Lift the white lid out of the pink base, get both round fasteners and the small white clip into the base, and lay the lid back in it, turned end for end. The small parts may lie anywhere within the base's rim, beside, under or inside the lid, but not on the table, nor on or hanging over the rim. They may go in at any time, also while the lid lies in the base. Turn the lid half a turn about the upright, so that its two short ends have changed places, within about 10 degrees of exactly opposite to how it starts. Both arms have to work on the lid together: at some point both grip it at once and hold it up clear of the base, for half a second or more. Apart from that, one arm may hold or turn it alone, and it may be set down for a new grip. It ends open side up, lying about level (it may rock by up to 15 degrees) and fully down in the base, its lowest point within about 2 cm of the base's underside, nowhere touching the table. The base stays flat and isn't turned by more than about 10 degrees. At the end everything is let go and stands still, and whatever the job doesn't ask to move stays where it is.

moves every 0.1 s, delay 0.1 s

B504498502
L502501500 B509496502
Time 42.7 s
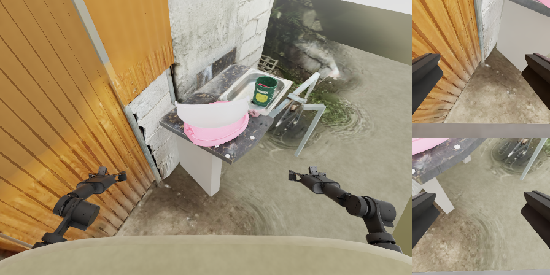C548 R605691376500567574600500501080e609634242 L393692375495568573600503504079e393634240 E500548

R499501498 L503501500 B513494502
R499501499 B517492503
B518492503
B518492503
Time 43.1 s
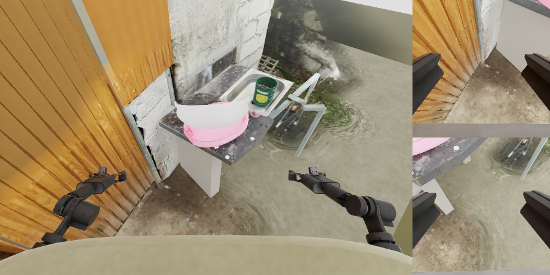C548 R608694374500567574600500500079e610637239 L395694374496568573600503503079e395637239 E500548

B518492503
B517491503
B517491503
B518491503
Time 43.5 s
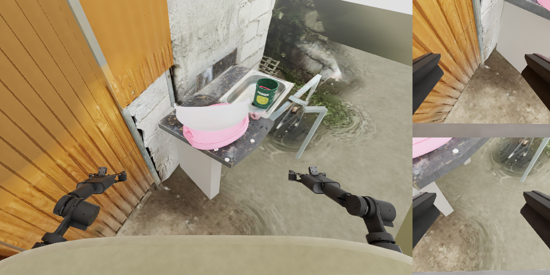C547 R603690379500567574600500500079e605633244 L390690379496568573600503503079e389633244 E500548

B518492503
B518492503
B518492503
B518492503
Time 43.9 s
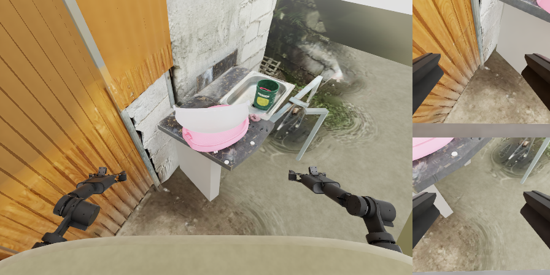C549 R604698371500567574600500500079e607641236 L392698371496568573600503503079e391641237 E500548

B517491503
B517491503
B517491503
B518492503
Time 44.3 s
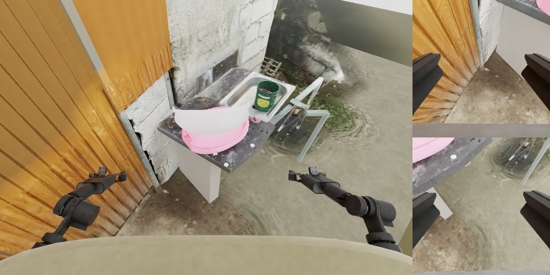C548 R603696373500567574600500500079e605639238 L391697373496568573600503503079e389640239 E500548

B518492503
B518492503
B518491503
B518491503
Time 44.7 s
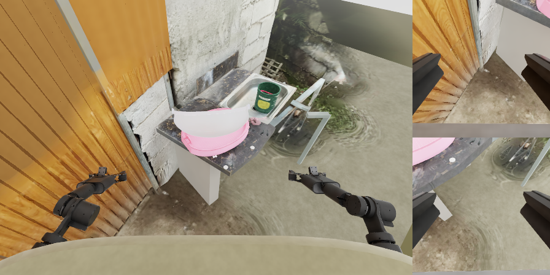C548 R607696375500567574600500500079e609639239 L394697373495568573600503503079e394640239 E500548

B518491503
B518492503
B517492503
B517492503
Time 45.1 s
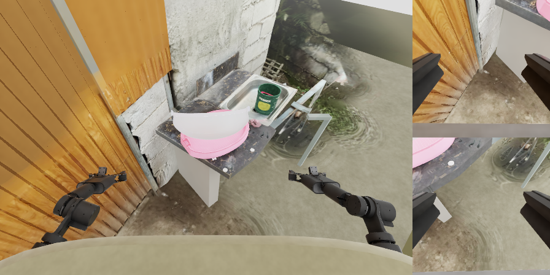C548 R606699373500567574600500500079e608642238 L393700373496568573600503503079e392642238 E500548

B517492503
B518491503
B518491503
B518491503
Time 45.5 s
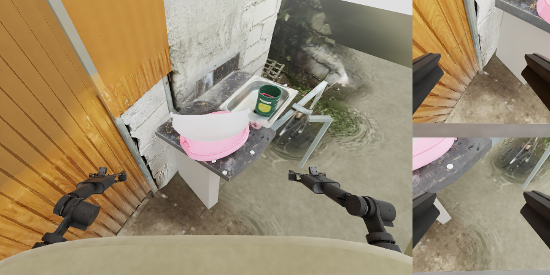C548 R610695374499567574600500501079e614638239 L397696370495568573600503504079e398639236 E500548

B518492503
B518492503
B518492503
B517492504
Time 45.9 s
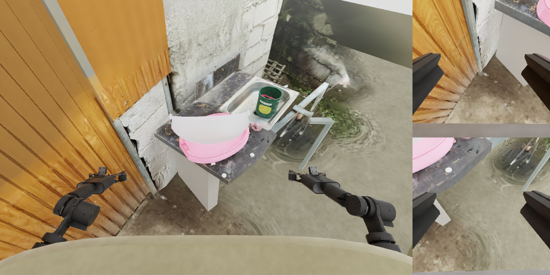C548 R608696374500567574600500500079e610639239 L396697374496568573600503503079e395639240 E500548

B517491503
B517491503
B518491503
B518491503
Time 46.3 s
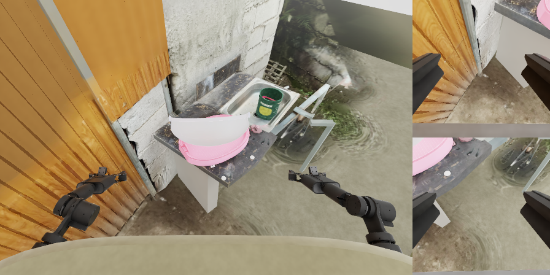C548 R607695375500567574600500500079e609638240 L394696375496568573600503503079e393638240 E500548

B518492503
B518492503
B517492503
B517492503
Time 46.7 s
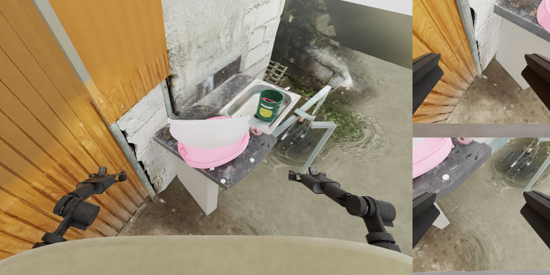C547 R607694373501567574600500499079e608637237 L394694374496568573600503502079e392637239 E500548

B517491504
B518491503
B518491503
B518492503
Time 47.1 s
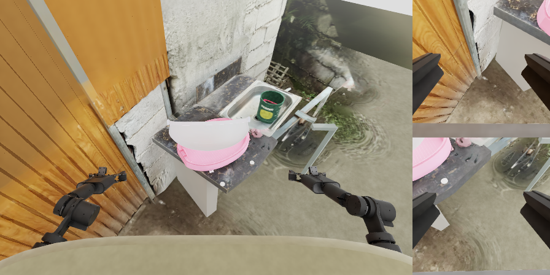C548 R611694371500567574600500500079e613637236 L398695370495568573600503503079e397637235 E500548

B518492503
B518492503
B518492503
B518491503
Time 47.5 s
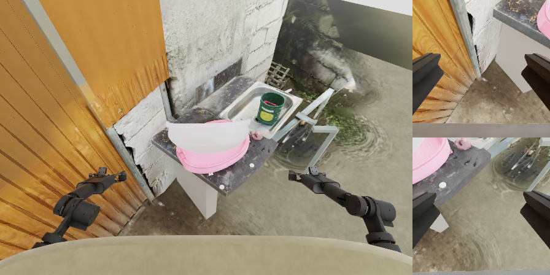C548 R607695375501567574600500499079e608638240 L394696376496568573600503502079e393638242 E500548

B517491503
B517491503
B517491503
B517492503
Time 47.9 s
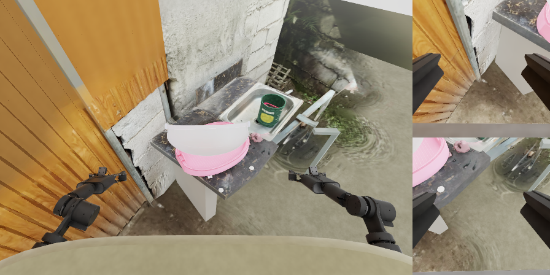C548 R608696374500567574600500500079e610639239 L395697374496568573600503503079e394639239 E500548

B518492503
B518492504
B518492504
B518491503
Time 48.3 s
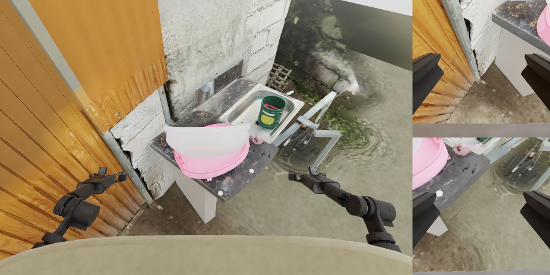C547 R605693377500567574600500500079e608636242 L393694376495568573600503503079e392636241 E500548

B518491503
B517491503
B517491503
B517492503
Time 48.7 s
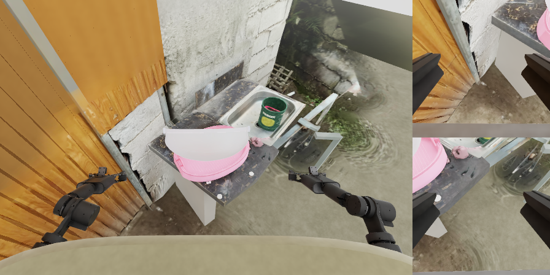C548 R611695373500567574600500499079e612638238 L398695373496568573600503503079e397638239 E500548

B518492503
B518492503
B518492503
B518491503
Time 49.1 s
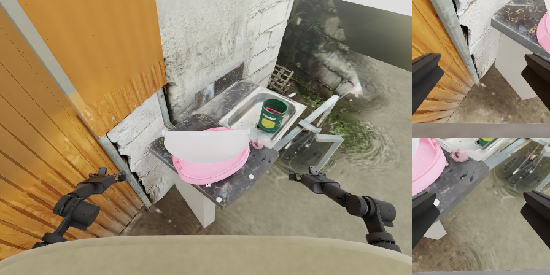C549 R604697372501567574600500499079e605640237 L391697373496568573600503502079e389640238 E500548

B518491503
B518491503
B518491503
B517492503
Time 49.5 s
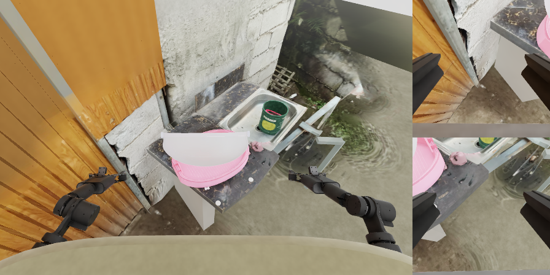C548 R607697376499567574600500501079e611640241 L395698373495568573600503504079e395640238 E500548

B517492503
B517492503
B517491503
B518491503
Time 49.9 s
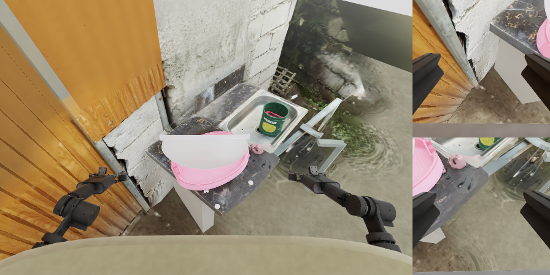C548 R607694375500567574600500500079e610637240 L395695374495568573600503503079e395637239 E500548

B518491503
B518492503
B518492503
B518492503
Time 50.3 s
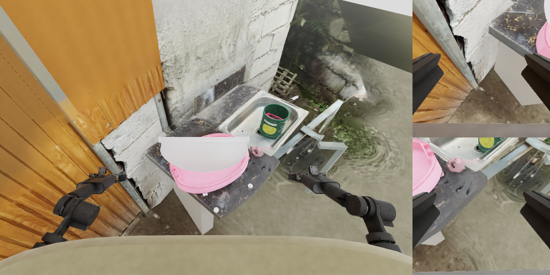C548 R608696374500567574600500500079e610639239 L396697374496568573600503503079e395639240 E500548

B517491503
B517491503
B517491504
B518491503
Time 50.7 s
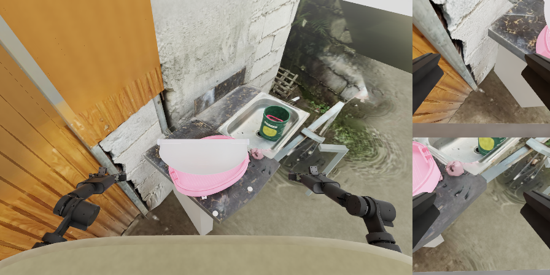C548 R609694375500567574600500500079e611637240 L396695374496568573600503503079e395637240 E500548

B518492503
B518492503
B518492503
B517491503
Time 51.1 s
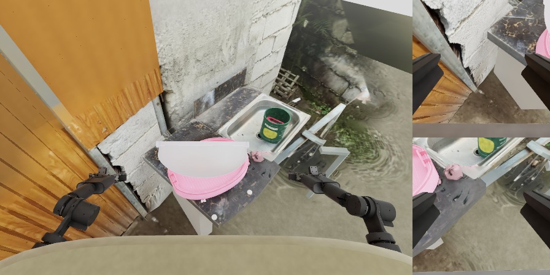C548 R607696375500567574600500500079e609639240 L394697375496568573600503503079e393639240 E500548

B517491503
B517491504
B518492503
B518492503
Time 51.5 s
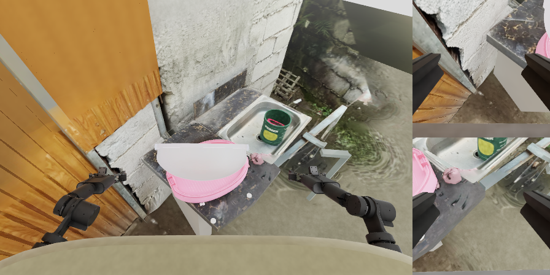C547 R606694374501567574600500499079e607637239 L393695376496568573600503502079e391637241 E500548

B518492503
B518491503
B517491503
B517491503
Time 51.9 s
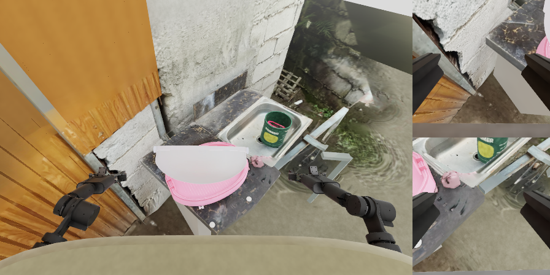C548 R606695376500567574600500500079e609638241 L393696374495568573600503504079e393638240 E500548

B517491503
B518492503
B518492503
B518492503
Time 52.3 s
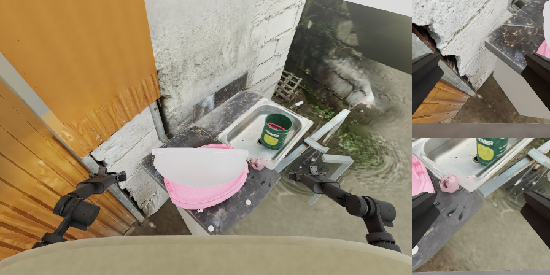C547 R605697372501567574600500499079e606640237 L392697373496568573600503502079e390640239 E500548

B518492503
B517491503
B517491503
B517491504
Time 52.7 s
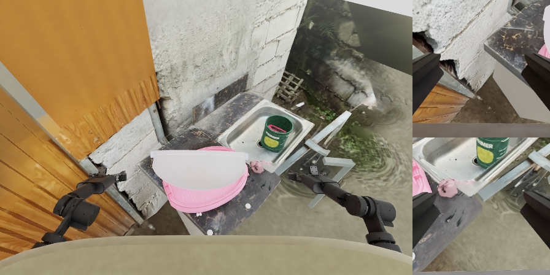C548 R602701374501567574600500499079e603644239 L389702375496568573600503502079e388644240 E500548

B518491503
B518492503
B518492503
B518492503
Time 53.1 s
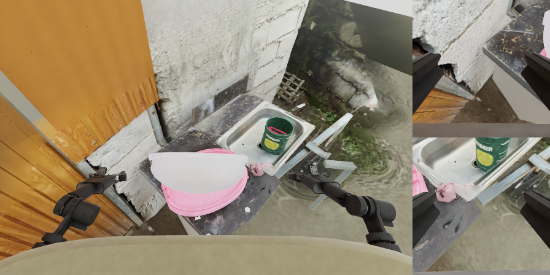C548 R606698372500567574600500500079e609641237 L394698371495568573600503503079e393641237 E500548

B517491503
B517491503
B513493502
B508496502
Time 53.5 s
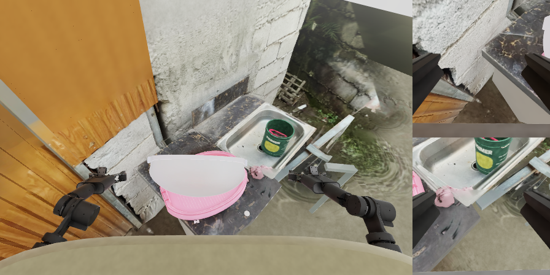C548 R607697372500567574600500500079e609640236 L394698372496568573600503503079e393640237 E500548

B504498501
hold
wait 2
L504504499499499497500e502500500
L516515497498495489500e509501502
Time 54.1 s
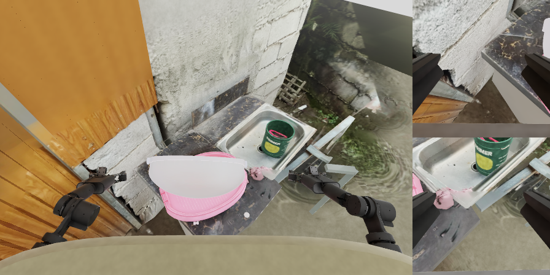C548 R605696375500567574600500500079e608639240 L393697374496569572600502504079e394639240 E500548

L533529493495489479500e518501503
L550538490492485471500e526501506
L565541488491482465500e531500507
L575539485489479462500e534499507
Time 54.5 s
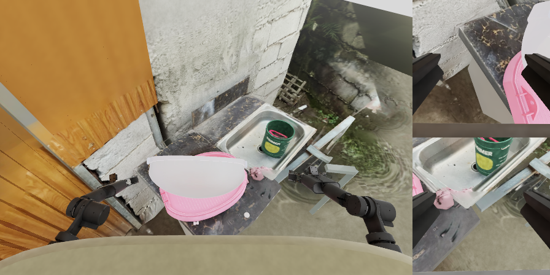C548 R605696375500567574600500500079e608639240 L410710370508574567592469523079e401639241 E500548

L584536483486478460500e537497508
L586528483485478461500e536495509
L583519484485479464500e533494508
L572511486487482470500e528494506
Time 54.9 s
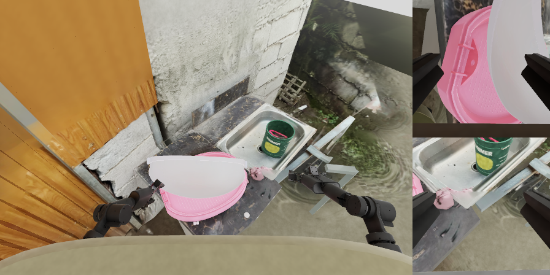C548 R605696375500567574600500500079e608639240 L445725363531575558549435558079e415638244 E500548

L556506489489486477500e521495505
L534502493493493487500e512497503
L513500498498498496500e505499501
L502499500
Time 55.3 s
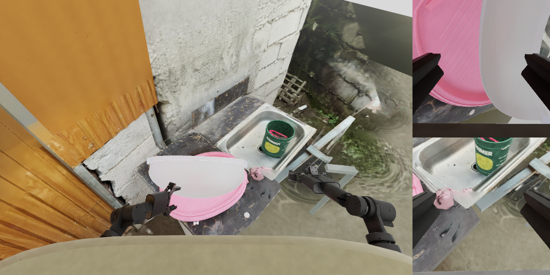C548 R605696375500567574600500500079e608639240 L465727359543572554519434573079e423636246 E500548

hold
hold
hold
L502505503500500499479
L503511505500500499479
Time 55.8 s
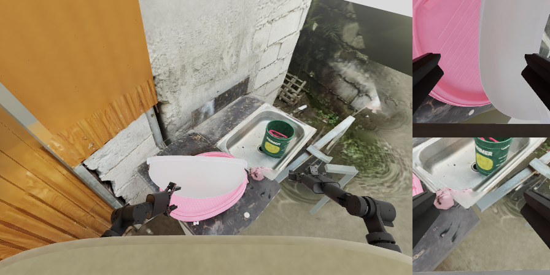C548 R605696375500567574600500500079e608639240 L465727359543572554519434573077e423636247 E500548

L503512507500500500484
L503511507e485501514
L504510507500500500505e483502514
L503511507501501501479
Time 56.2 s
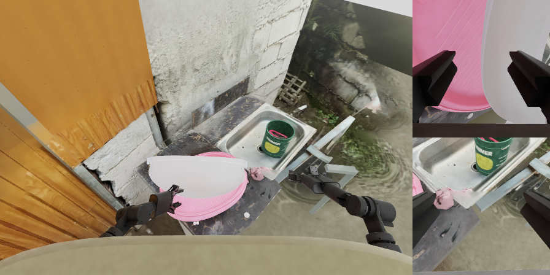C548 R605696375500567574600500500079e608639240 L467732361543572554517435574056e420636252 E500548

L505509509500500500478
L505508508500500500484
L503504505500500500467
L501501502500500500470e495501503
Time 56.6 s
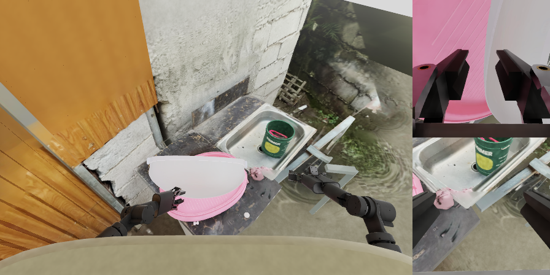C548 R605696375500567574600500500079e608639240 L468737364543573554518435573022e418635259 E500548

L500499501501500500478e494501500
hold
hold
hold
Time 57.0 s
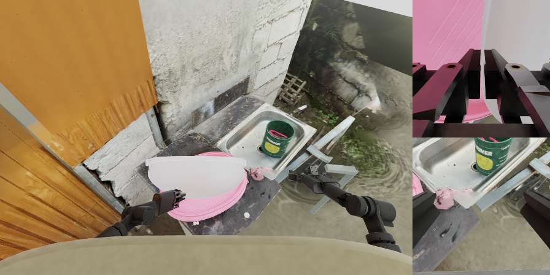C548 R605696375500567574600500500079e608639240 L469737364543572554518434573004e417635259 E500548

L500491500
L500481499
L500470490
L500463481e495508463
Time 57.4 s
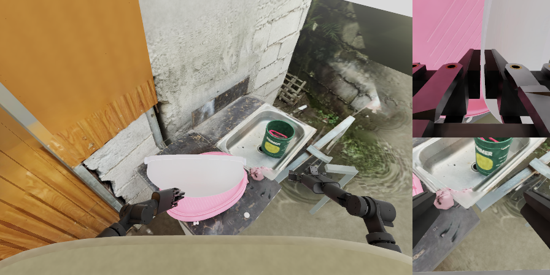C548 R605696375500567574600500500079e608639240 L468731364543572554518434573004e417636254 E500548

L500464475e489508463
L499465474
L500483482
L500496495
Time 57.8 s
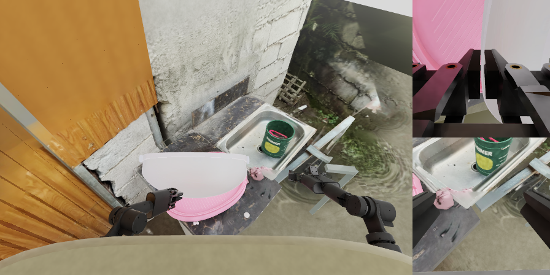C548 R605696375500567574600500500079e608639240 L468716355543572554518434573004e416639240 E500548

Le495501501
hold
hold
hold
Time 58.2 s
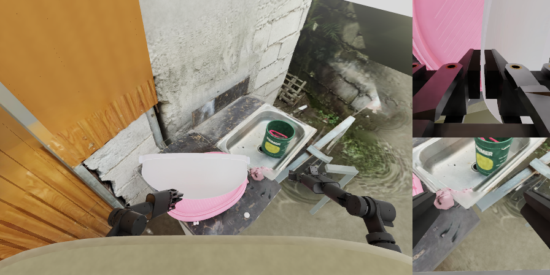C548 R605696375500567574600500500079e608639240 L468716354543572554518435573004e415639239 E500548

hold
L501500500500501501496e500500502
L503499501500503502496e498500505
L505498502501507503496e495500509
L506498503502512505496e493500514
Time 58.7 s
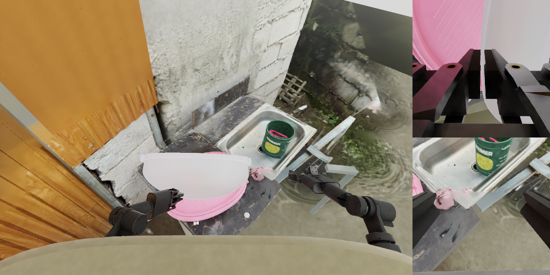C548 R605696375500567574600500500079e608639240 L469716354543573553522435572004e415639241 E500548

L506498504503515506496e491500518
L506497504504517508496e488499521
L506497503504519509496e487498525
L505496503504522510496e485497529
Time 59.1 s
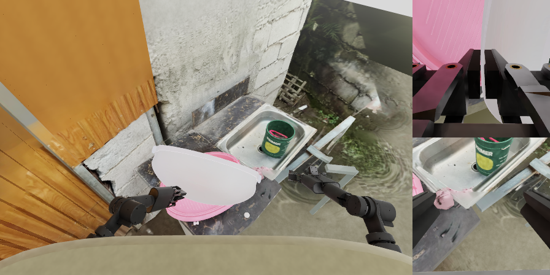C548 R605696375500567574600500500079e608639240 L472714356548576544549435558004e410638251 E500548

L502495502505524510496e484495531
L499494502505527510496e483493533
L496494501505527511496e483490534
L492492501505527511496e482488534
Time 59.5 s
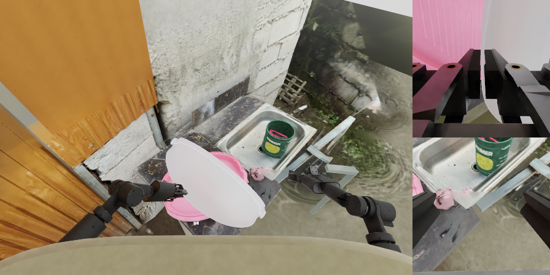C548 R605696375500567574600500500079e608639240 L473712356551580532574440532004e404636262 E500548

L489491499505529510496e482486534
L485490498505529510496e481484533
L481489498505527509496e481483531
L479488497504527508496e482482529
